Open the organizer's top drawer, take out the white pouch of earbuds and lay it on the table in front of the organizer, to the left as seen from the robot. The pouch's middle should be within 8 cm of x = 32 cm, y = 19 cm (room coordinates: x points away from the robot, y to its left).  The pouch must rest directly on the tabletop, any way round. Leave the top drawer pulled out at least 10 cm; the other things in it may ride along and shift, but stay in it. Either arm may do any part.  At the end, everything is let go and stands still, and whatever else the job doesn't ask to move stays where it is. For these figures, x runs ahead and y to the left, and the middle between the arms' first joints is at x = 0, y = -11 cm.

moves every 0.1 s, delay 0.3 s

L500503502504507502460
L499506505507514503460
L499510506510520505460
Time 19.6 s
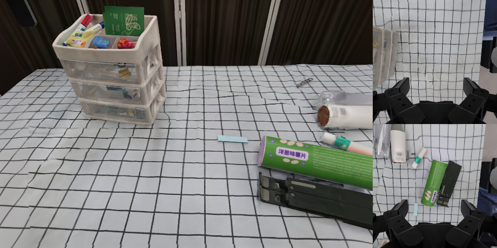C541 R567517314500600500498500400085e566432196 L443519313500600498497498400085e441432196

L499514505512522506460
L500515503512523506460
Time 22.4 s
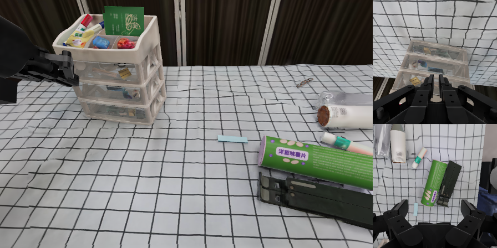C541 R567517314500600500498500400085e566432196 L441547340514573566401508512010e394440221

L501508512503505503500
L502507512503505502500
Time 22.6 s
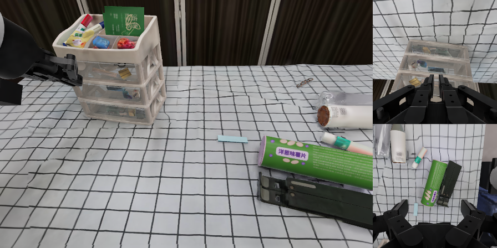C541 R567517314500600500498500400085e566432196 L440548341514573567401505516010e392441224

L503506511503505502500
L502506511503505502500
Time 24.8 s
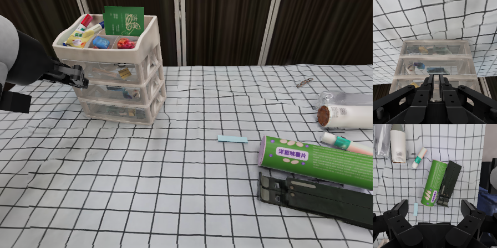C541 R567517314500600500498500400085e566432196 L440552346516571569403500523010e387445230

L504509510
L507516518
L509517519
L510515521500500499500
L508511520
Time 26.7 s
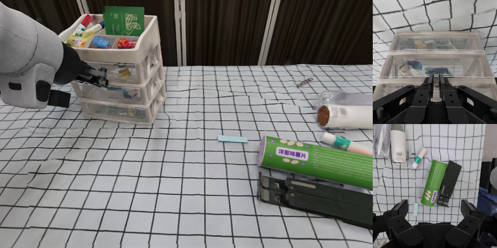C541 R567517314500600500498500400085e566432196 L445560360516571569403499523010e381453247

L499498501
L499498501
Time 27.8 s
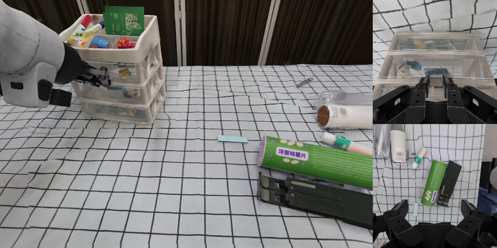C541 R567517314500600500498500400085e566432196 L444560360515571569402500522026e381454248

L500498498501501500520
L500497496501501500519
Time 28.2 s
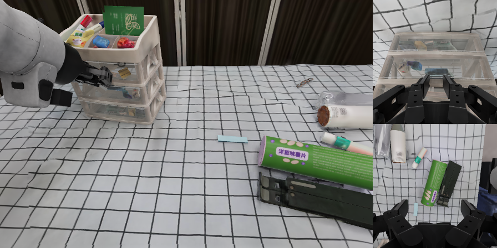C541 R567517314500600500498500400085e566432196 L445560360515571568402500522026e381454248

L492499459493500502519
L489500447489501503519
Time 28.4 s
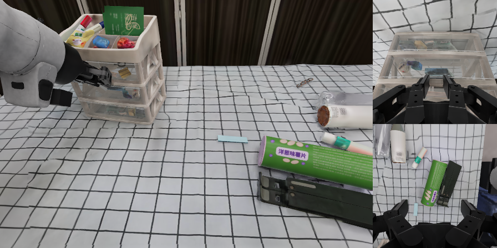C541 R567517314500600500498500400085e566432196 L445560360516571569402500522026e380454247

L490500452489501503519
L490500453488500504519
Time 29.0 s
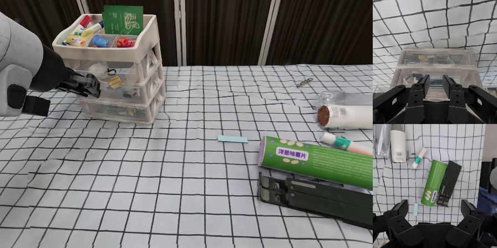C541 R567517314500600500498500400085e566432196 L441559347515578561403501522026e389444238

L494507469492500503519e540476497
L495506472493500502519
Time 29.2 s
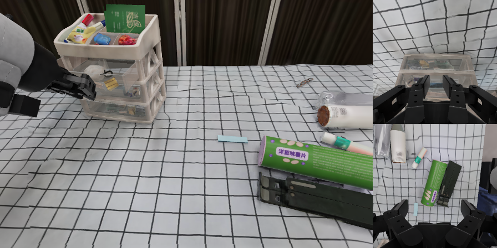C541 R567517314500600500498500400085e566432196 L441558342514580558403501522026e395439237

L495505474494500501519
L495505476495500501519
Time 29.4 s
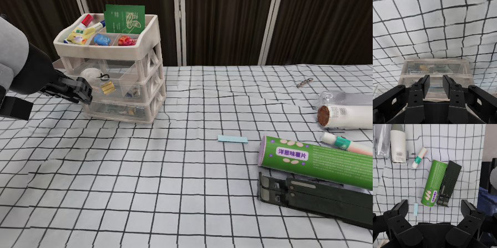C541 R567517314500600500498500400085e566432196 L440559339512582556403499522026e400436237

L496505477495500501519
L496505478496500500519
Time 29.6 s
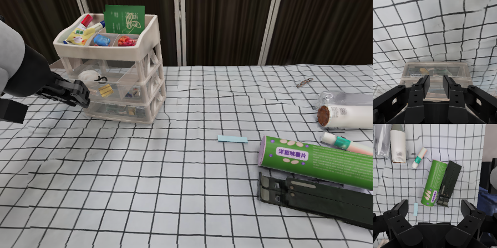C541 R567517314500600500498500400085e566432196 L439559337512583555403499522026e402434236

L496506479496500500519
L496506482497500500519
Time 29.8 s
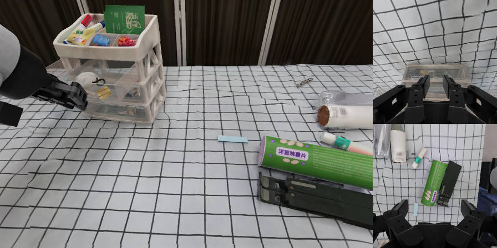C541 R567517314500600500498500400085e566432196 L439558335512583554403499522026e404433234

L497505484497500500519
L498504487497500500520e513494501
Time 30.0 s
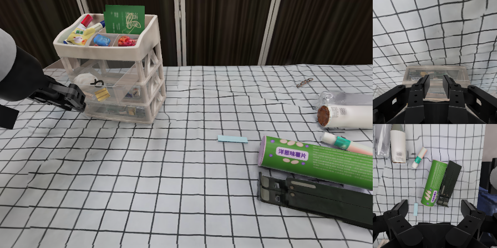C541 R567517314500600500498500400085e566432196 L439559333512584554403499522026e405433233

L498504489497500500520
L498504489497500500520
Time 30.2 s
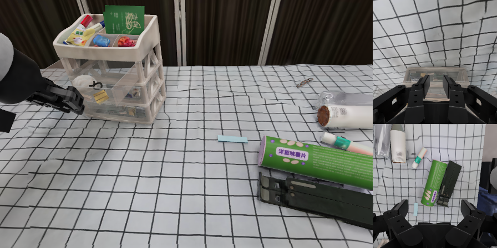C541 R567517314500600500498500400085e566432196 L438559333511584554403499522026e405433233

L498505489497500500520
L498505490497500500520
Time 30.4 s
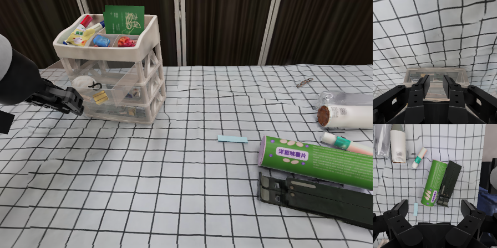C541 R567517314500600500498500400085e566432196 L438559332511584554403499522026e405433233

L498505490497500500520
L498505490497500500520
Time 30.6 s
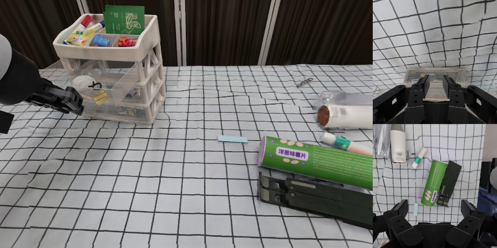C541 R567517314500600500498500400085e566432196 L438559332511584554403499522026e405433232

L498505490497500500485
L498505490497500500485
L498505490497500500485
L498504490
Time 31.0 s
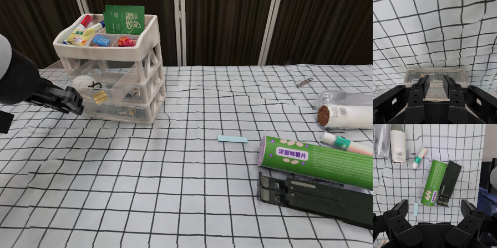C541 R567517314500600500498500400085e566432196 L438559332511584554403499522026e405433232

L499503492498500500488
L500502495
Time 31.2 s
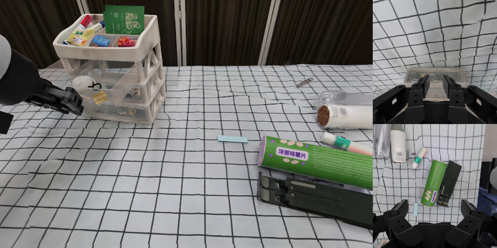C541 R567517314500600500498500400085e566432196 L438559331512584553403499523018e407432233

L502503497
L500500500
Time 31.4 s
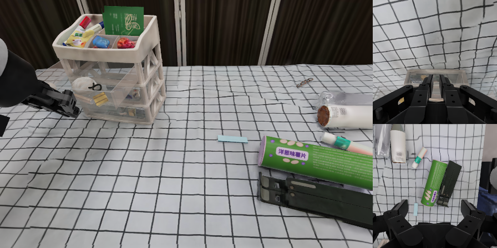C541 R567517314500600500498500400085e566432196 L437559331512585552403499523010e408432233

hold
hold
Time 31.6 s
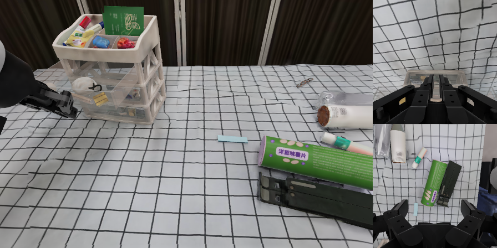C541 R567517314500600500498500400085e566432196 L437559330512585552403499523010e408431233

hold
hold
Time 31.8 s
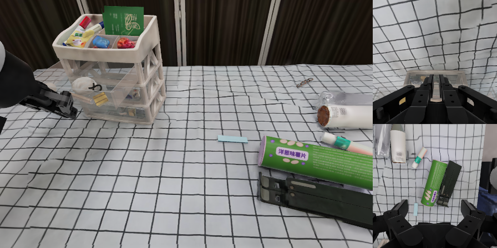C541 R567517314500600500498500400085e566432196 L437559330512585552403500523010e408431233

Le498501499
Le497501499
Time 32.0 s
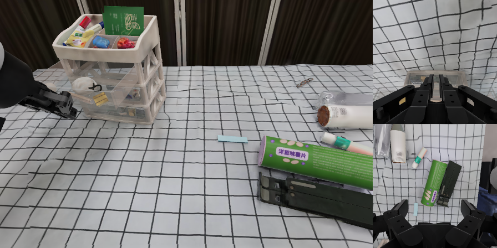C541 R567517314500600500498500400085e566432196 L437559330512585552403500523010e409431233

hold
hold
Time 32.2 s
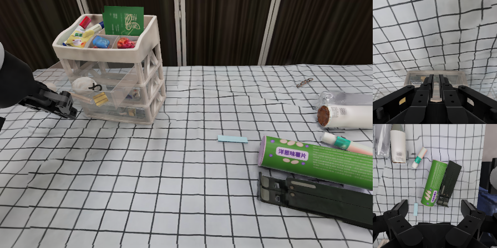C541 R567517314500600500498500400085e566432196 L437559330512585551403500522010e409431233

hold
hold
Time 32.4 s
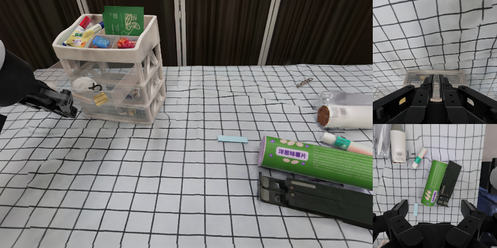C541 R567517314500600500498500400085e566432196 L437559331512585551402500521010e409431233

hold
L500502498
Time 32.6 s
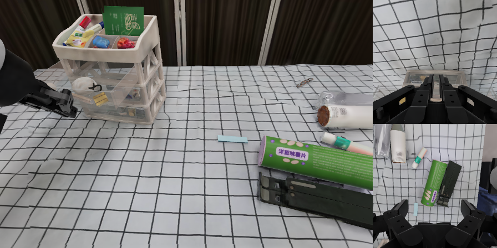C541 R567517314500600500498500400085e566432196 L437559331512585552402500522010e409431233

L500502498
L500502498
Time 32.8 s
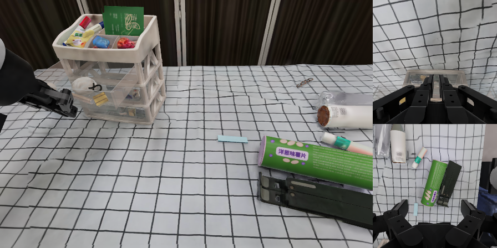C541 R567517314500600500498500400085e566432196 L437559331512585552403500522010e409431233

L499502494
L498502490498499501500
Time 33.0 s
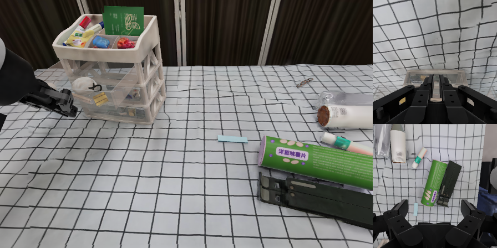C541 R567517314500600500498500400085e566432196 L437559331512585551403499523010e409431233

L497500485497499501500e525490499
L496499482495500501500
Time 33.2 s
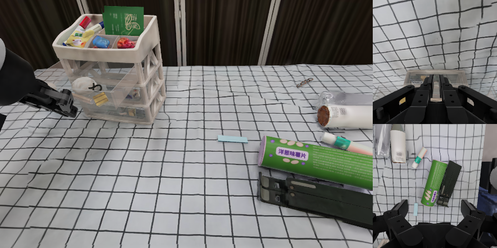C541 R567517314500600500498500400085e566432196 L437559331512585551403499523010e409431233

L496494482494500501500
L496491484493499501500
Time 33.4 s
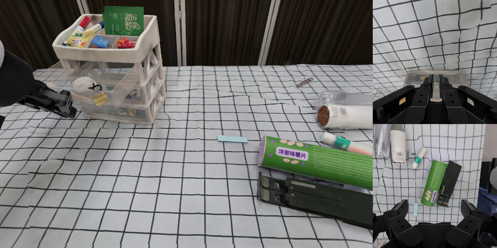C541 R567517314500600500498500400085e566432196 L437559330511585551403499523010e411430232

L498480488494495500500e570486510
L499469492495493500500e567489502
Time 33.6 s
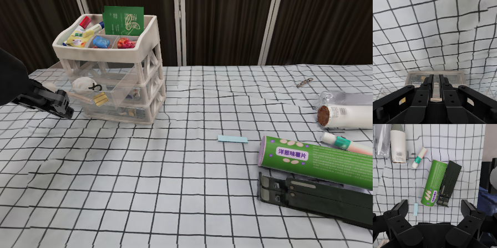C541 R567517314500600500498500400085e566432196 L436557327511586550403498524010e417428231

L499456501496488499540e567493497
L497443510497484500540e569496492
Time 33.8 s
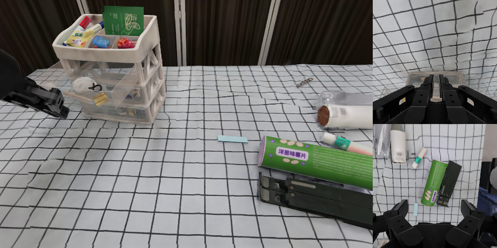C541 R567517314500600500498500400085e566432196 L436555326510587549403498524010e424426232

L496449518497483501540e560498498
L495456523498483502540e551499502
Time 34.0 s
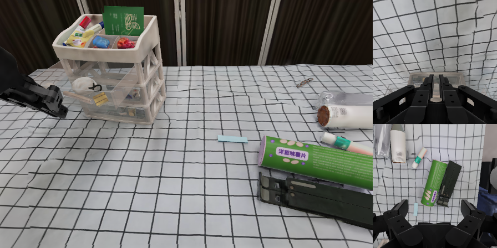C541 R567517314500600500498500400085e566432196 L438553324510587548402499522013e431425232

L495465525499484502538e542500506
L495474524500487502528e531501508
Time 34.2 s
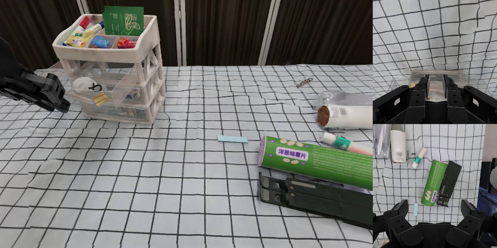C541 R567517314500600500498500400085e566432196 L438548325509588547402501518032e437424232

L494482520501490502519
L492488515501492502510
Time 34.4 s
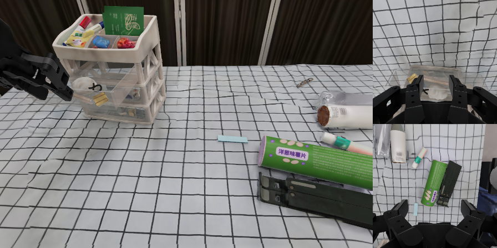C541 R567517314500600500498500400085e566432196 L439543329505589546400501509056e444424233

L491491513500493501500
L493491513500494501500
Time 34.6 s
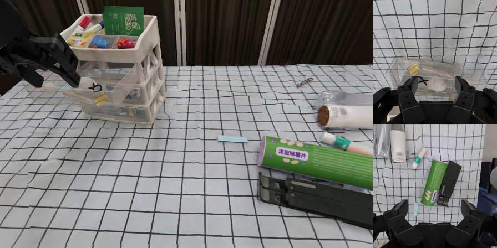C541 R567517314500600500498500400085e566432196 L440541332503588547400500505070e447424235

L494492513500495501500
L494493511501497501500
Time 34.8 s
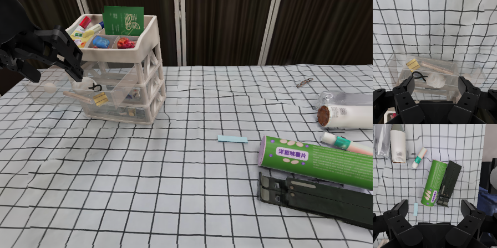C541 R567517314500600500498500400085e566432196 L440541332501588547400500503070e449424235

L494494509
L493495507
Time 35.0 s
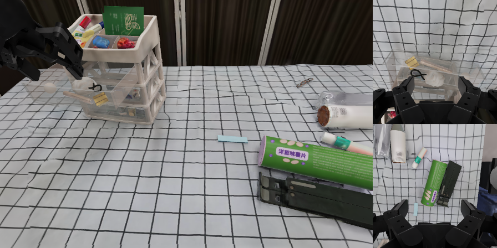C541 R567517314500600500498500400085e566432196 L440540334500588547400500500070e450425236

L493495506
L493495506
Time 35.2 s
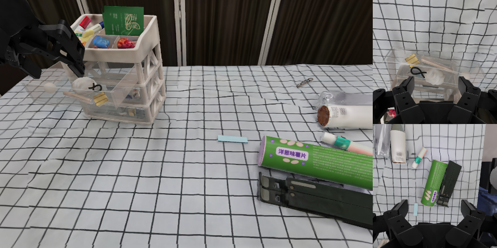C541 R567517314500600500498500400085e566432196 L440540334500588547400500500070e450425236

L493495506
L493495506
L493495506
L494495506
L496497504
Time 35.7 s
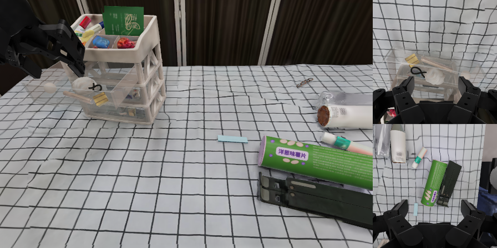C541 R567517314500600500498500400085e566432196 L440540334500588547400500500070e450425236

L499499502
hold
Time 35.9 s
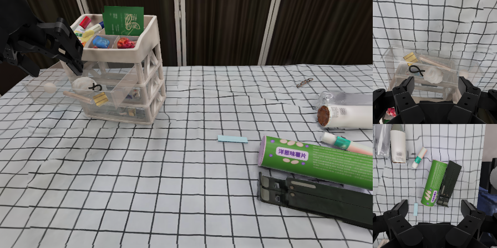C541 R567517314500600500498500400085e566432196 L439539335499588547400499499070e450425237

hold
hold
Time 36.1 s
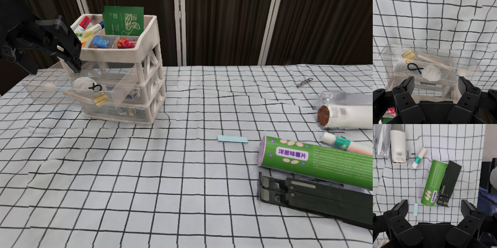C541 R567517314500600500498500400085e566432196 L438539336499588548400499499070e450425237

hold
L502507509497500500500
L505514518494501500500
L507521524493501499500
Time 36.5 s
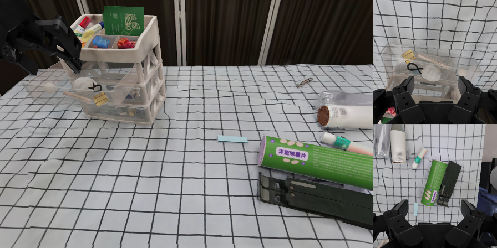C541 R567517314500600500498500400085e566432196 L438539336499588547400499498070e450425237

L510525528493502497500
L507527525494501496500e489509548
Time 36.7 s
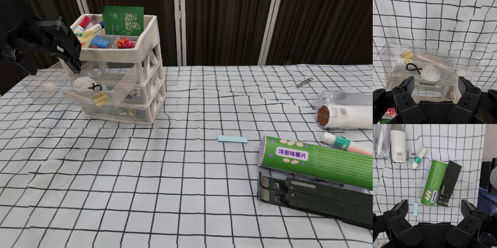C541 R567517314500600500498500400085e566432196 L437540336497589546400497498070e450425240

L501529522496501497500e498510543
L499529519497500497500e503510538
